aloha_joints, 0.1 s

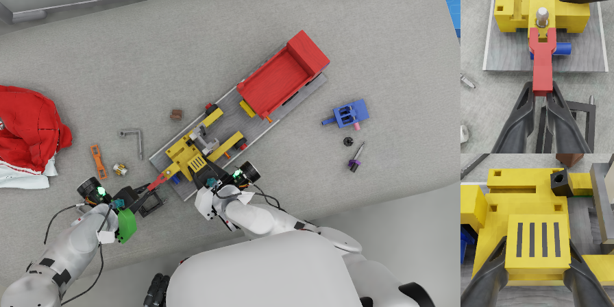R joints -26 0 55 24 21 -26 12, 282 49 44, 77 40 -49, 46 -89 1, 30. L joints -60 58 -104 7 -53 -13 -17, 253 154 64, 38 -72 -58, -88 -47 0, 9. Camera 204 9 1023, 9 -3 -100, -22 -97 1
[-1.054, 1.015, -1.818, 0.127, -0.926, -0.234, -0.295, 0.22, -0.451, -0.003, 0.962, 0.426, 0.370, -0.450, 0.207, 0.73]

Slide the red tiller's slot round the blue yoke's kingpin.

[-1.054, 1.005, -1.816, 0.134, -0.930, -0.230, -0.291, 0.00, -0.451, -0.003, 0.962, 0.426, 0.370, -0.449, 0.207, 0.00]
